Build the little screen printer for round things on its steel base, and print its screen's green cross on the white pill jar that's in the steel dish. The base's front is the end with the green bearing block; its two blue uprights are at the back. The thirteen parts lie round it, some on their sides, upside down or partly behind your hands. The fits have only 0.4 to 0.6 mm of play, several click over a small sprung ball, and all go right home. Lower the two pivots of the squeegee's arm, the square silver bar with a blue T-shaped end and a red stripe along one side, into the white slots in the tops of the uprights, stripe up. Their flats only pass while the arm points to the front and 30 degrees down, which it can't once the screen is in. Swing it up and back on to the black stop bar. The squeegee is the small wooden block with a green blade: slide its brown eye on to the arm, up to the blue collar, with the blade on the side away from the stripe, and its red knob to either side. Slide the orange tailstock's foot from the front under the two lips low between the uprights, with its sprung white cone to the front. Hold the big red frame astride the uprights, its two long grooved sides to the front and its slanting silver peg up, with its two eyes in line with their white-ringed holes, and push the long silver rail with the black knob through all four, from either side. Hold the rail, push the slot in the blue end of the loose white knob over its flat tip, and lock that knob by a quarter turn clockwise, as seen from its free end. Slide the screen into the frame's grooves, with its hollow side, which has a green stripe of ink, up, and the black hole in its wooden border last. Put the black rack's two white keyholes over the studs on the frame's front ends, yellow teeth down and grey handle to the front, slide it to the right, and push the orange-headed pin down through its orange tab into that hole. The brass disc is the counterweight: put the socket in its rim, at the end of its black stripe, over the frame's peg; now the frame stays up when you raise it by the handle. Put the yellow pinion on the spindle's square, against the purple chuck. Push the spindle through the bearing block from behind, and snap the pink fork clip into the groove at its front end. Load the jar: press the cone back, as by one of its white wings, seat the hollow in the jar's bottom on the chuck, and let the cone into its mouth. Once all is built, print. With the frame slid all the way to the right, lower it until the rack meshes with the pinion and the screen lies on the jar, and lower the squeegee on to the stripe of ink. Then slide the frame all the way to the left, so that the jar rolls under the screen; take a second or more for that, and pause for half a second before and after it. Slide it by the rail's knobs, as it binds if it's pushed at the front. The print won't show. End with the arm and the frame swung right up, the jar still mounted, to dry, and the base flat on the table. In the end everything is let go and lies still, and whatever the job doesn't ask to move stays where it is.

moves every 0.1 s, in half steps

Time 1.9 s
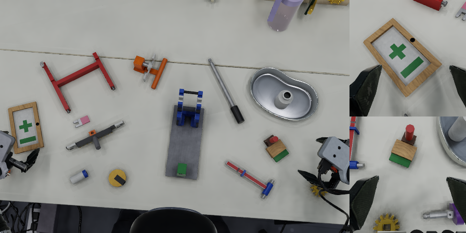C573 R576714294445573541555494583082e578680234 L409721303526566570589512456082e423687235

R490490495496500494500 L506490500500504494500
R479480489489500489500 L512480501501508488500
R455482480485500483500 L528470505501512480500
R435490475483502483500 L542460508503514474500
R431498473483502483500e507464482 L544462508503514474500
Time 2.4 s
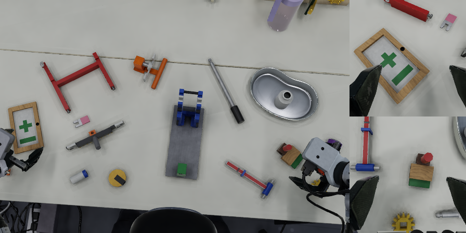C573 R568712289454583533555497584082e580676231 L414717304538563568586502450082e423686236

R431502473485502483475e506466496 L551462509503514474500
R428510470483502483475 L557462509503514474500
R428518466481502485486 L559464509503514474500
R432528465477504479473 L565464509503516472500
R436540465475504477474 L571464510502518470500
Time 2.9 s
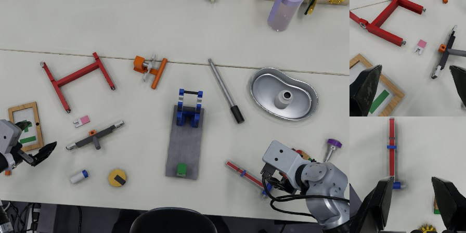C573 R553713285467591525554497584040e580672234 L426710306556553564580487441082e423686238

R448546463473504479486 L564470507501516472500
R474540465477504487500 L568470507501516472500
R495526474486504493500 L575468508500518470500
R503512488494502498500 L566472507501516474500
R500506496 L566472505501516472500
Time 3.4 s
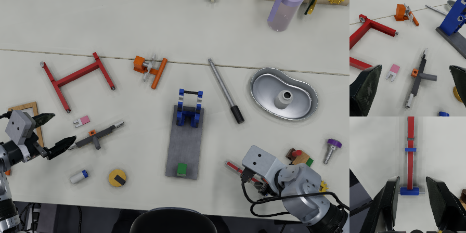C573 R548719281474595516555501583032e579674241 L440704308572540557569474432082e424688241

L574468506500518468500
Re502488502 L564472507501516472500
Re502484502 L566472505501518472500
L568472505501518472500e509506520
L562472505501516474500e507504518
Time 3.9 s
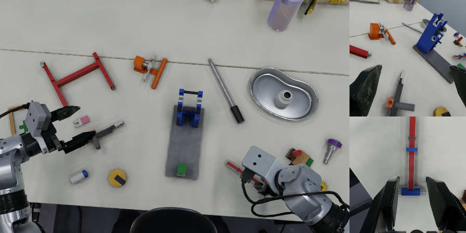C573 R548719281474595515555502583032e580672241 L454698310584524548554462425082e426690246

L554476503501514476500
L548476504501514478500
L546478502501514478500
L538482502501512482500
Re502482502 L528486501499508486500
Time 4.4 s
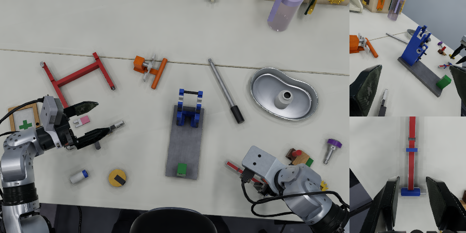C573 R548719281474595516555501583032e580672241 L462694311590512542542456421082e428692249

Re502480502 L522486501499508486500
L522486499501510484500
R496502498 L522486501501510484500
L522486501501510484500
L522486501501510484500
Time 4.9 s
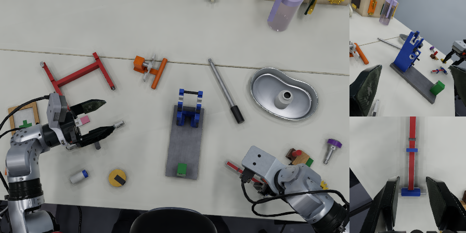C573 R548719281474595515555502583032e580670241 L466693311593504537535452419082e430693251

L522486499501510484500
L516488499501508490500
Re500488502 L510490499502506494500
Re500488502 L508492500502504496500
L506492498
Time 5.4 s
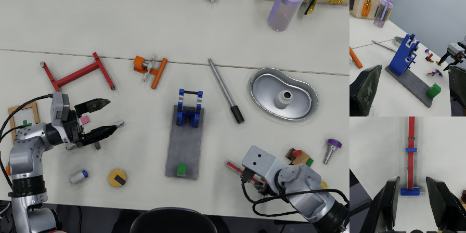C573 R548719281474595516555501583032e580669241 L467692311594500535530451418082e431693253

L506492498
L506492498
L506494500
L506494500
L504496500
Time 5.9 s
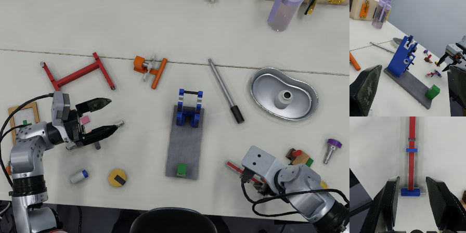C573 R548719281474595515555502583032e580669241 L468691311594499533529451418082e431693253

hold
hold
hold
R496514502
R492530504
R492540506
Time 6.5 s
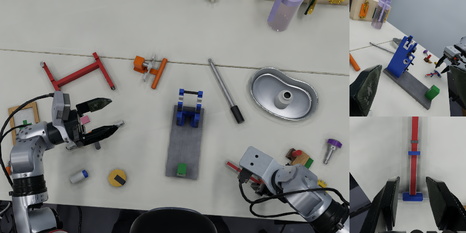C573 R546722281473595515555503583032e580671242 L468691311594499533529451418082e431693253

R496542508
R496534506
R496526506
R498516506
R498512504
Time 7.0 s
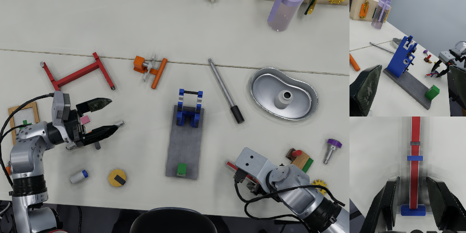C573 R546728282474595515556503583032e579675243 L468691311594499533529451418082e431693253

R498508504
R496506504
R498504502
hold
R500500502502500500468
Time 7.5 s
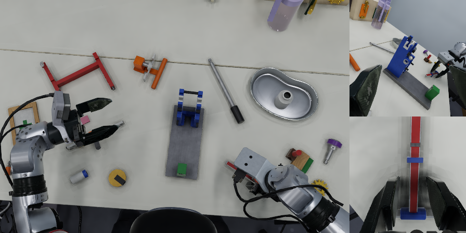C573 R545729282474595515556502583025e578676243 L468691311594499533529451418082e431693253

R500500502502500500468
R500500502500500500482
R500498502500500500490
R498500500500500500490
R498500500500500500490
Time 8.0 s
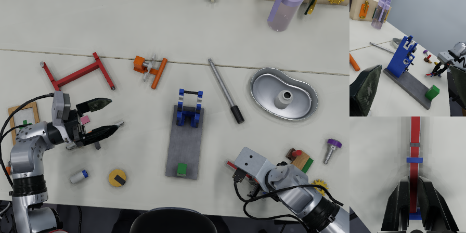C573 R546729282474595515556502583010e578676243 L468691311594499533529451418082e431693253

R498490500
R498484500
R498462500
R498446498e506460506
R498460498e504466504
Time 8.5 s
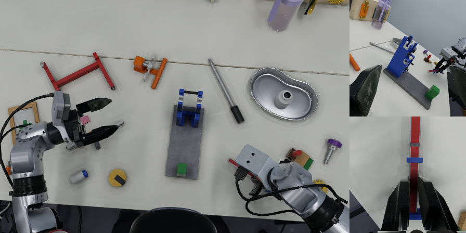C573 R546723283475595516556500583010e579673244 L468691311594499533529451418082e431693253

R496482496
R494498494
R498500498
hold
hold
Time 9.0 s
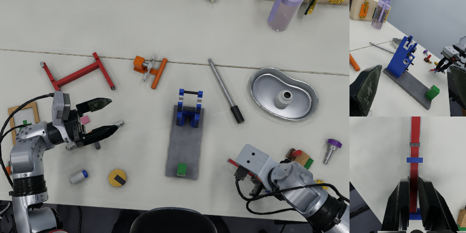C573 R545722282474595515556502583010e579671245 L468691311594499533529451418082e431693253

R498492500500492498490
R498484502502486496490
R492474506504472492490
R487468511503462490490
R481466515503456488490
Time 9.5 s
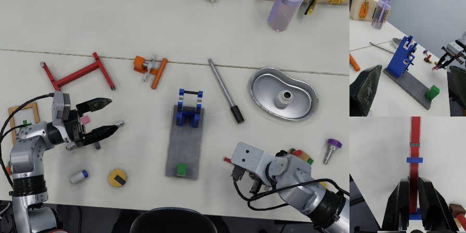C573 R543715285475596514539496592010e578666248 L468691311594499533529451418082e431693253

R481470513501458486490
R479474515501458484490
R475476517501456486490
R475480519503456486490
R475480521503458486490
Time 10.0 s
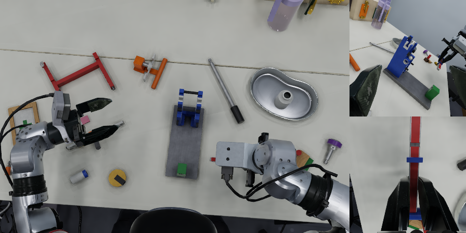C573 R536708289480597510505491599010e575661257 L468691311594499533529451418082e431693253

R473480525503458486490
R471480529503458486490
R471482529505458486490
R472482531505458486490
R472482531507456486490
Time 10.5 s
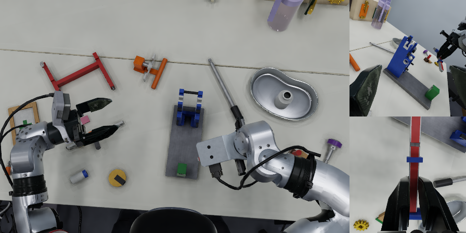C573 R528703294486599507470489595010e569658265 L468691311594499533529451418082e431693253

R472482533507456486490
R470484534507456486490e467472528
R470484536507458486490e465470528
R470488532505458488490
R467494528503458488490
